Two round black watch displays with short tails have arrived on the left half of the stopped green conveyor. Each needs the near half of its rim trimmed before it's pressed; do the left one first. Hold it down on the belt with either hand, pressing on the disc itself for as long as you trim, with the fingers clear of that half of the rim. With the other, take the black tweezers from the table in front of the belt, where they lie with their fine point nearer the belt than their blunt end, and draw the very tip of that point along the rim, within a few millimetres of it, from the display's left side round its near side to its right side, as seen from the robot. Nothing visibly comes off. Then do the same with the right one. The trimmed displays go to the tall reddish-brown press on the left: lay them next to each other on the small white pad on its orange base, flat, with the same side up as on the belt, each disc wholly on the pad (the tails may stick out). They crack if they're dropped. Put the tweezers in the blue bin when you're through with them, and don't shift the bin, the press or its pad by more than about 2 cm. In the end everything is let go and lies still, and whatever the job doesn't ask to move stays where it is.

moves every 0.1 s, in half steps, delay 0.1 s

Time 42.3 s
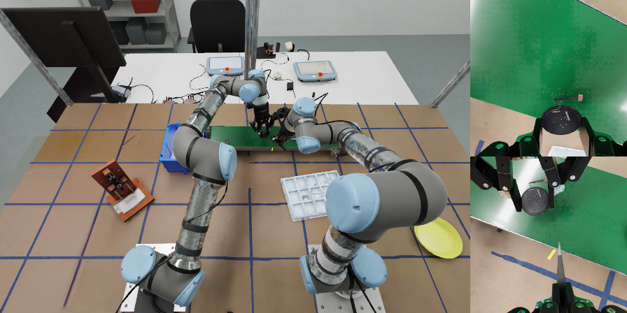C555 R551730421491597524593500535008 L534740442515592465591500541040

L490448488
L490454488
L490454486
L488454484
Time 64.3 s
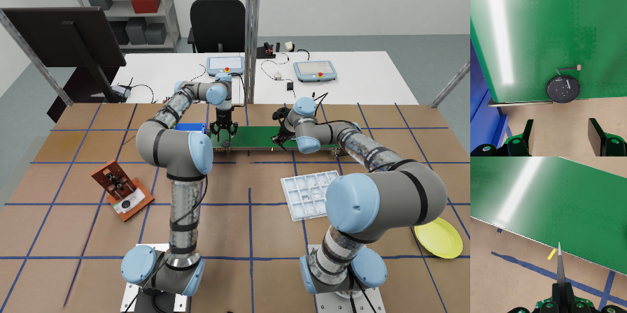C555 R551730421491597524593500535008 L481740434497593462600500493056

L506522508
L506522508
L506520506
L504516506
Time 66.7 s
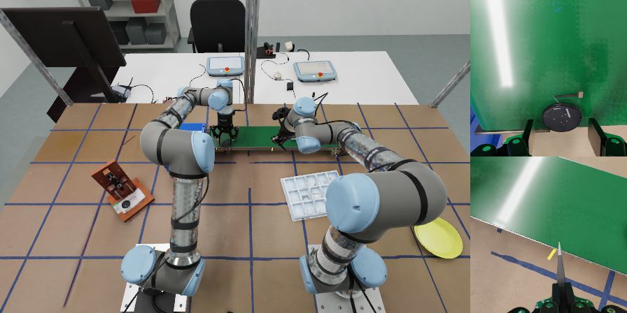C555 R551730421491597524593500535008 L482749435498593462600500493056

hold
hold
hold
L502500500500500500460
L502500500500500500460
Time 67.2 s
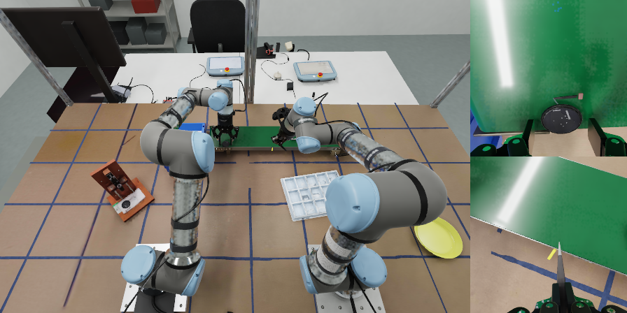C555 R551730421491597524593500535008 L482749435498593462600500493056

L500500500500500500460
hold
L500498500500500500460
L498494500500500500460
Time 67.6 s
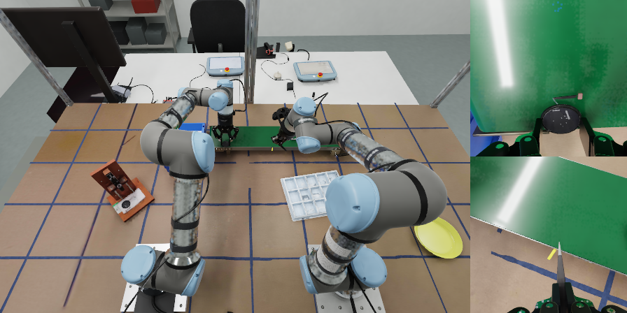C555 R551730421491597524593500535008 L482749435497593463600500493040

L498492500500500500460
L498490502500500500460
L498482502
L498476502
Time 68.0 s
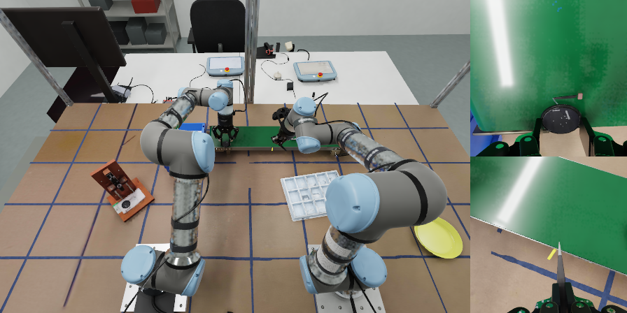C555 R551730421491597524593500535008 L482749435497593462600500493040

L498466500
L498458498
L496450498
L496452498
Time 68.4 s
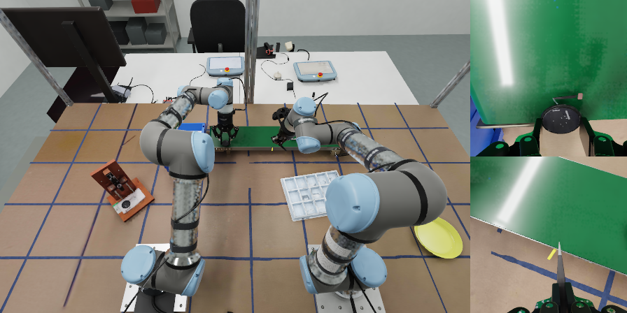C555 R551730421491597524593500535008 L482746435497592462600500493040

L496450496
L494450494
L494448492
L494452492
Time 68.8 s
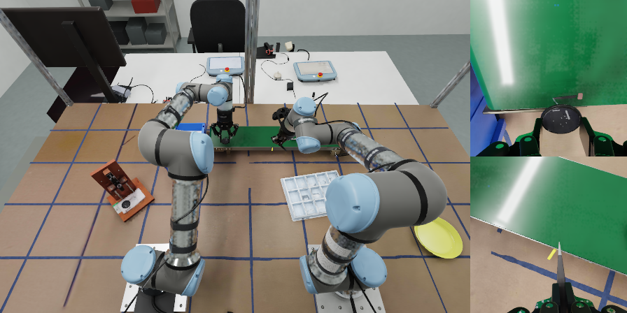C555 R551730421491597524593500535008 L482741434497592462600500493040

L494450490
L492450488
L492448486
L492452488
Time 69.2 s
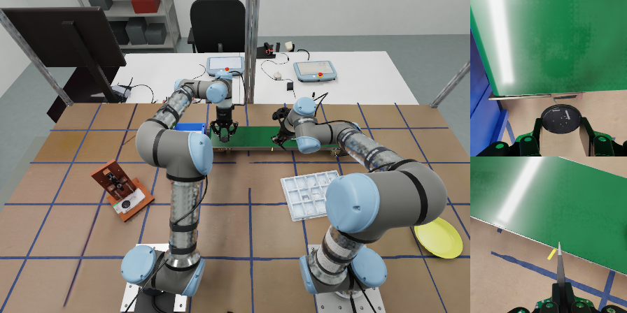C555 R551730421491597524593500535008 L482736433497592462600500493040

L490452486
L490454484
L490452482
L490456482
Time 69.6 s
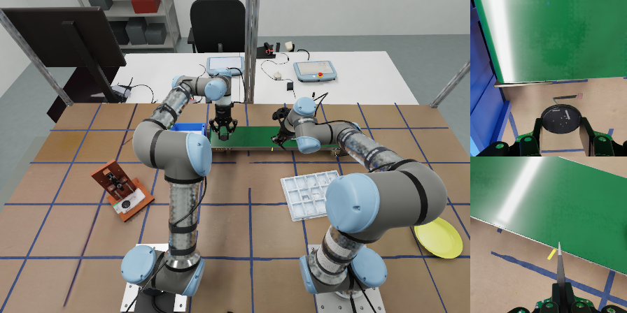C555 R551730421491597524593500535008 L481731431498593462600500493040

L492466488
L492476492
L494486496
L496490498
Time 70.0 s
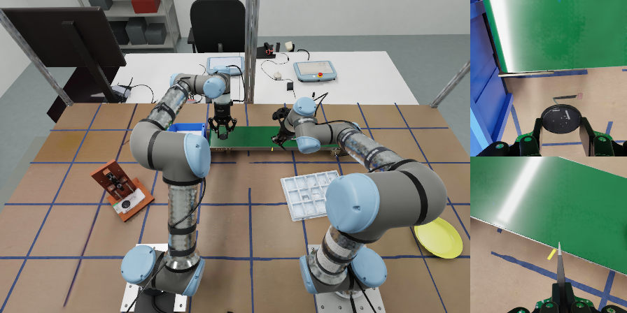C555 R551730421491597524593500535008 L480727429498593462600500493040

L496494498
L496494500
L498496500
L498496500
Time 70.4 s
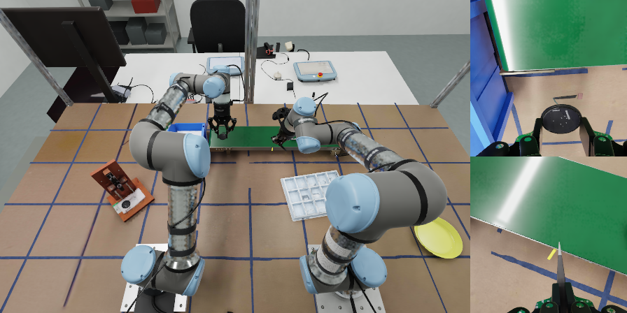C555 R551730421491597524593500535008 L480726429498593462600500493040

hold
hold
L498500500
L494500500502496502490
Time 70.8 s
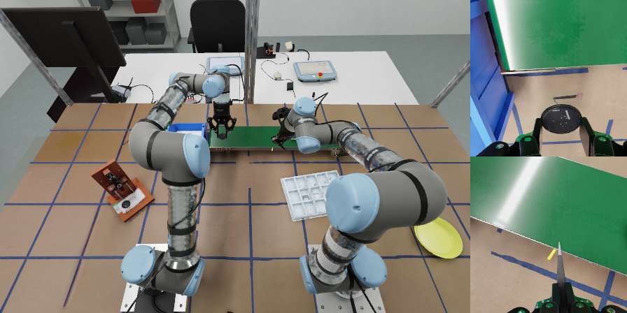C555 R551730421491597524593500535008 L480726429498593462600500493040

L486498500502490504490
L476494500504482506490
L464490502506474508490
L452486500508466510490
L440484500510458512490
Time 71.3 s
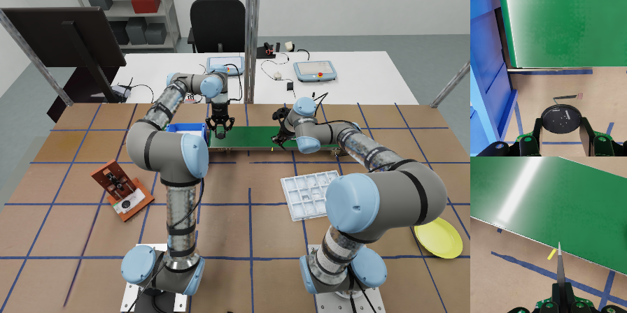C555 R551730421491597524593500535008 L477725429498593464600502499040

L430482498512450512490
L420480494512442514490
L412478490514434516490
L404476486514426516490
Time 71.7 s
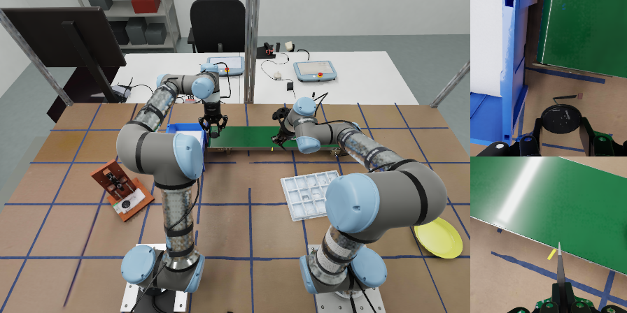C555 R551730421491597524593500535008 L469723429500595468598507519040

L398476482516420518490
L390476476516414518490
L386478470516408518490
L382478464516404520490
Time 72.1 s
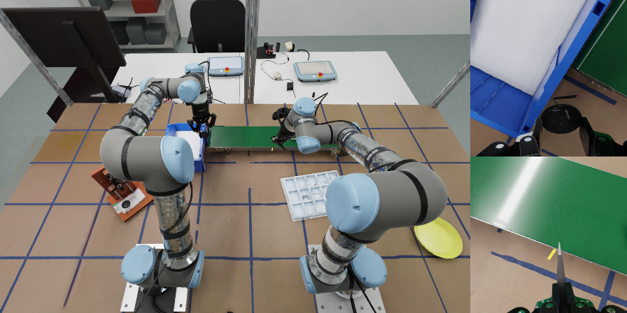C555 R551730421491597524593500535008 L456720427502597474586512550040

L378480458518400518490
L378482450518394518490
L376486444518390518490
L378490436518386516490
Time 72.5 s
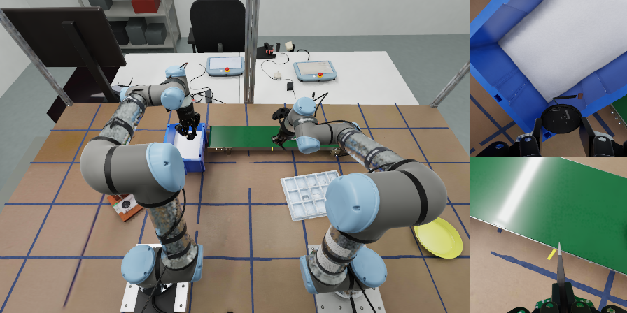C555 R551730421491597524593500535008 L442717422503598482557512581040

L378492430518384516490
L382496424518382514490
L386500418518380512490
L390506412520378512490
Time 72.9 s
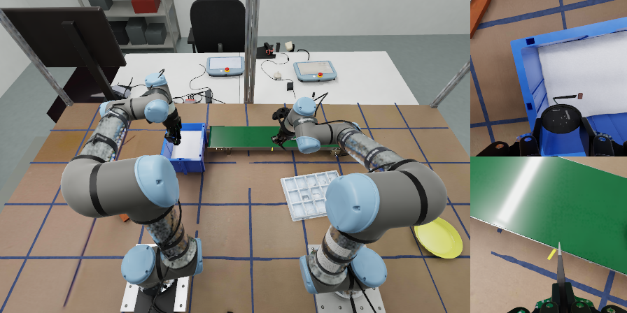C555 R551730421491597524593500535008 L427716414503600492512508599040

L394510408520376510490
L400514404522376508490
L406518400522376506490
L414522398522378504490
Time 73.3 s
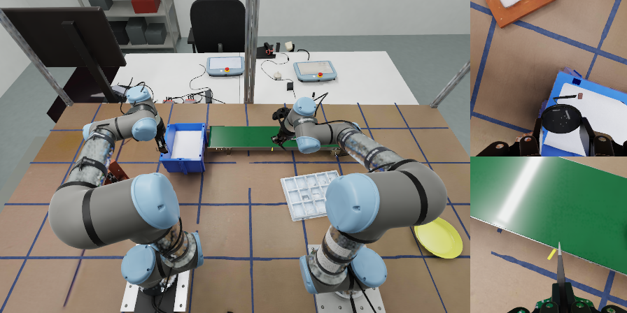C555 R551730421491597524593500535008 L414717403500600501461499592040

L422528398522378502490
L428532398524380502490
L436536398524382500490
L442538400524386500490
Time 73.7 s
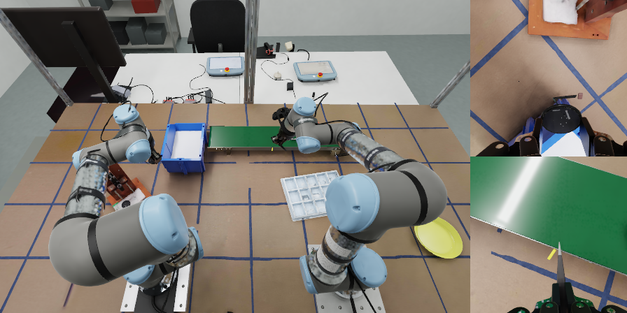C555 R551730421491597524593500535008 L404720390496599510421491561040

L448542402524388498490
L454544406526392498490
L458546410526396496490
L464546414526400496490
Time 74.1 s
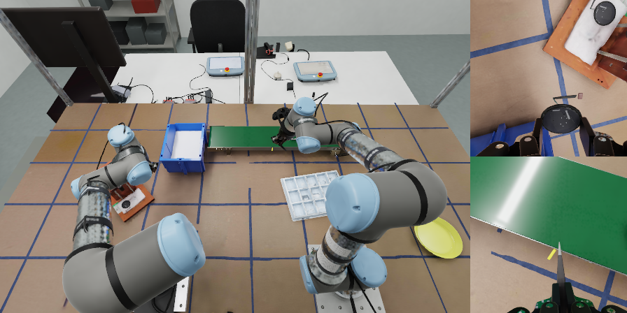C555 R551730421491597524593500535008 L397724379490598517402487517040

L470546418526406496490
L474546424524412496490
L478546430524418496490
L482544436522424496490
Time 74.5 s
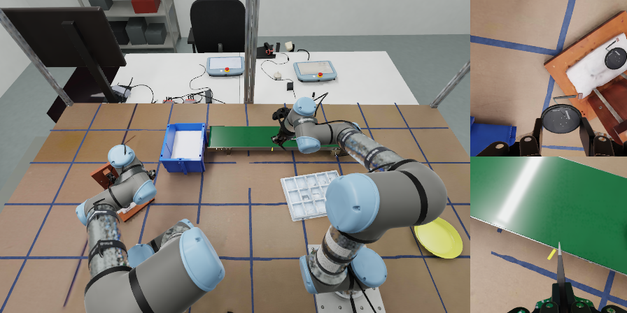C555 R551730421491597524593500535008 L393730368484596522404489476040

L484542442522430496490
L488540448520436496490
L490536454518444496490
L492532462516452496490
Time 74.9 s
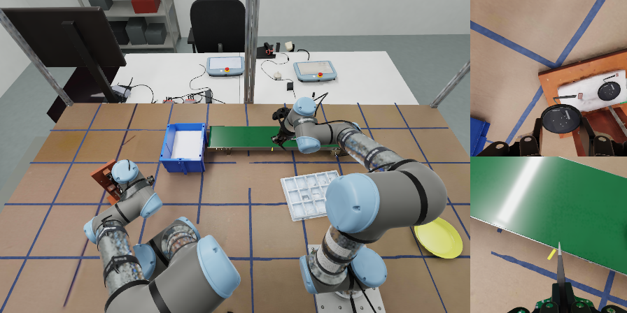C555 R551730421491597524593500535008 L391735361478594525415494448040

L492526468514460498490
L494520476512468498490
L496514484508478498490
L498510490506486500490
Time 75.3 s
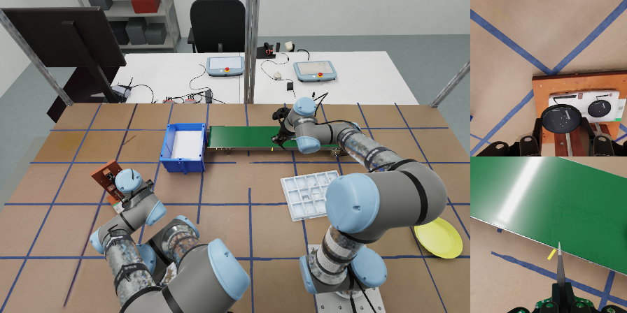C555 R551730421491597524593500535008 L390738357475593526426498433040

L498506494504492500490
L500504498
hold
hold
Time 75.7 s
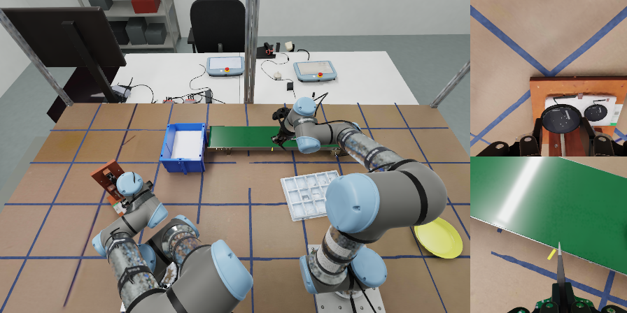C555 R551730421491597524593500535008 L390739356473593527429500430040

hold
hold
hold
R488498506502498500492
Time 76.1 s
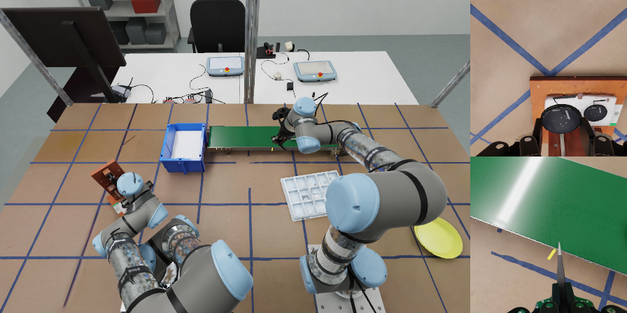C555 R551730421491597524593500535008 L390739356473592527429500430040

R452490526504492500492
R394478554506486502492
R324468581510476504492
R248460597514468506492
R284468577510474504492
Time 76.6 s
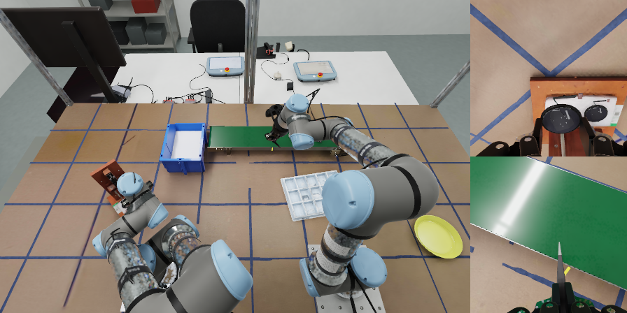C555 R540728427489596526591500540008 L390739356473593527429500430040

R228468571512468506492
R294478545508476504492
R234478535512470506492
R294484521508478506492
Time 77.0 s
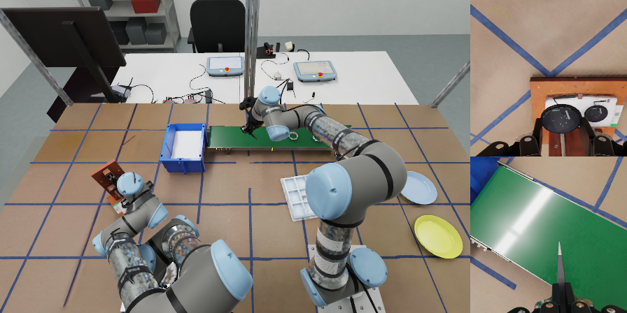C555 R511724436484594529586499551008 L390739356473593527429500430040

R230484507510472508492
R292490499508478506492
R236490479510472508492
R298494479508478506492
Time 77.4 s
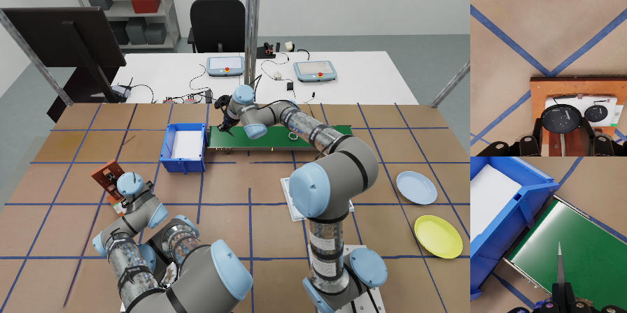C555 R483722438478593530580499560008 L390739356473593527429500430040

R256496459508474508492
R242500439508474508492
R292502447506478508492
R302502439506480508492
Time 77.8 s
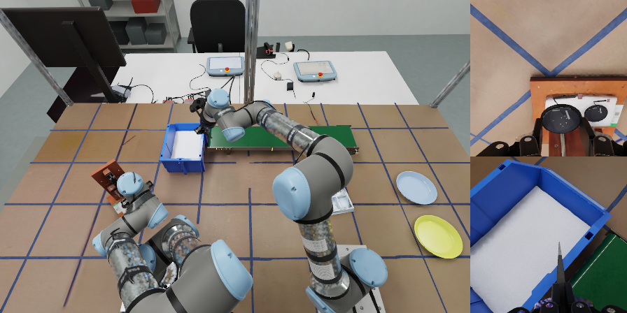C555 R454721434472591531573499568008 L390739356473593527429500430040

R348504447504484506492
R394504460502488504492
R432504474502494502492
R464502484
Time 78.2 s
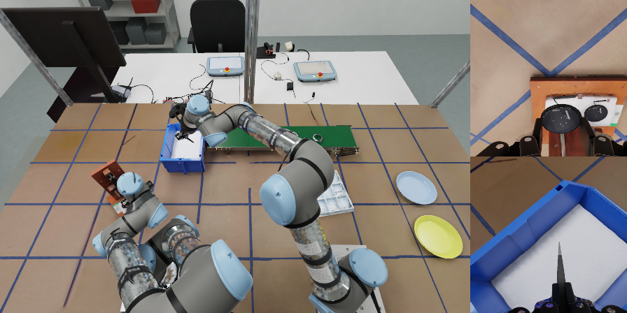C555 R435721428467589531568500573008 L390739356473593527429500430040

R482502492
R490502496
R494502498
hold
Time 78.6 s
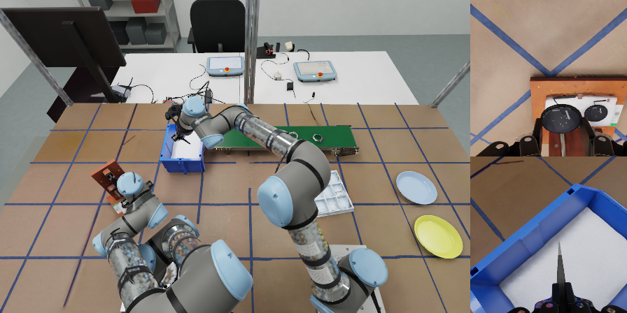C555 R432721426467589531568500574008 L390739356473593527429500430040

hold
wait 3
R496508506 L494504504
R490518510 L486510508
R486528514500498500492 L480516514
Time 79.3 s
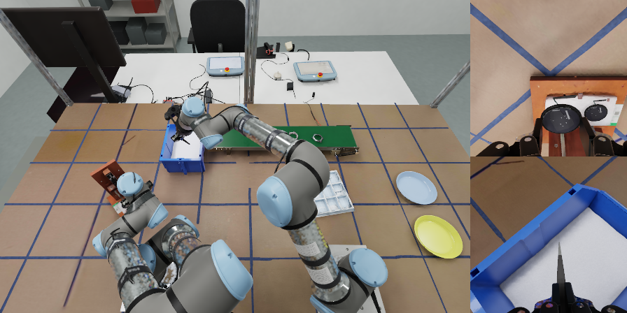C555 R431722426467589531568500574008 L390739356473592527429500430040

R482532516 L478518516
R482536514 L476522516
R482538514 L476524516
R482542512 L476524516
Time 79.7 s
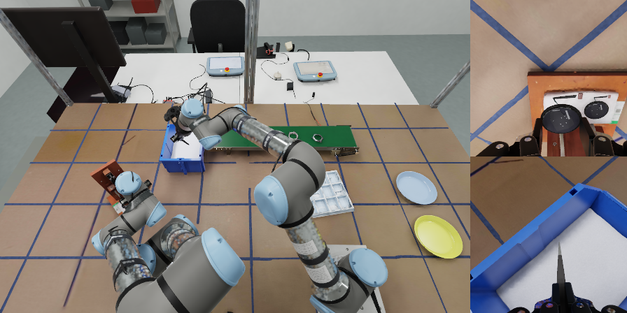C555 R429725428467589531567500574008 L387741358473592527429500430040

R484540512 L478524516
R486542510498498500492 L478524516
R488544508 L478526516
R488546508 L478526516
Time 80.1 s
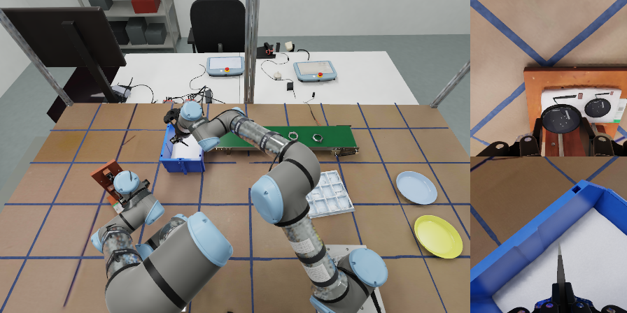C555 R427730430467589530567500574008 L384743360473592527429500430040

R490544508 L478526516
R492546506 L478528516
R494546506500498500492 L478528516
R494546504 L478528516
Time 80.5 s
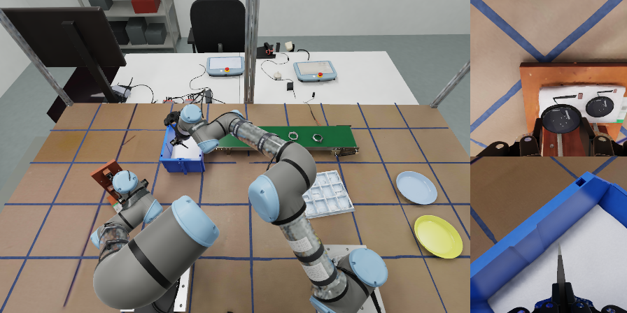C555 R426736430466589530567500575008 L381746362473592527429500430040

R496546504 L480528516
R498548502 L480528516
R498550502 L480528516
R498552500500498500492 L480530516
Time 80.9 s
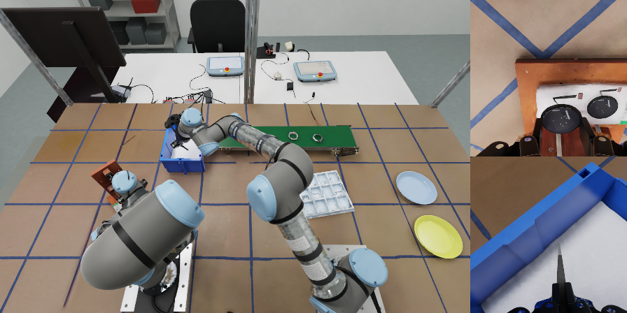C555 R425741431466589530566500575008 L379750364473593527429500430040

R498550500 L482528514
R500550500 L482530514
R500550500 L484532514
R500552500 L484534514
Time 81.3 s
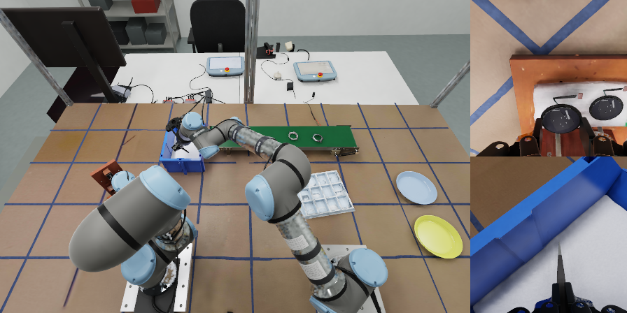C555 R425746431466589530566500575008 L376753366473593527429500430040

R502550500 L486532512
R502546500500498500492 L488530510
R502542498 L490528508
R502536498500496500492 L492524506
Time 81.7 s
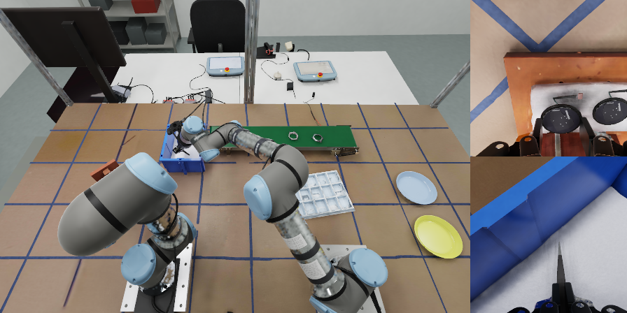C555 R425752431466589530565500576008 L375757367473593527429500430040

R502532498 L492522506
R502526500 L494518504
R504522500 L496514504
R504518502 L498510502
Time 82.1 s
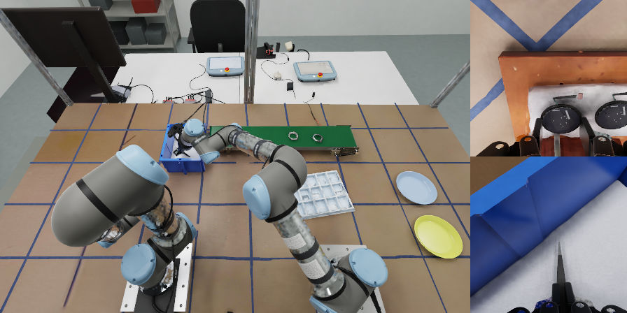C555 R424755431465589529564500577008 L374759368473593527429500430040

R504514502 L500508502
R504510502498500500514 L500506502498500500514
R504508500498500500512 L500504500498500500509
R504506500498500500512 L500504500500500500509
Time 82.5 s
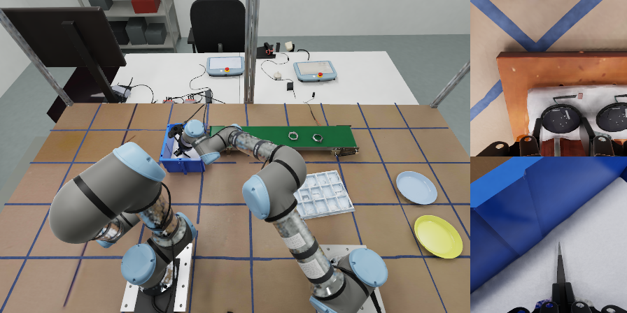C555 R425757431465589529564500577008 L373760368473593527429500430040

R504504500500500498512 L500502500500500500509
R504504500 L500502500500500498509
hold
R500496500 L502496498
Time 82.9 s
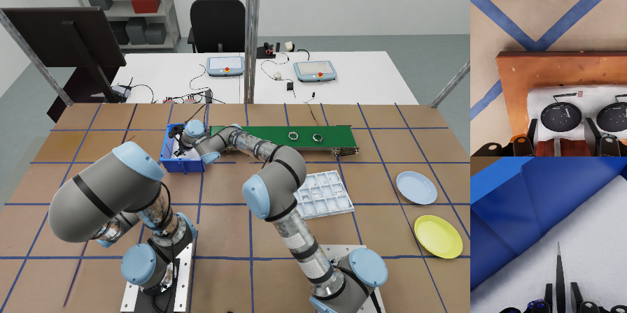C555 R425757431465589529564500577020 L373761368473593527429500430049

R500488500 L502490498
R498476500 L502482498
R498462500 L504476496
R496448500 L506474494
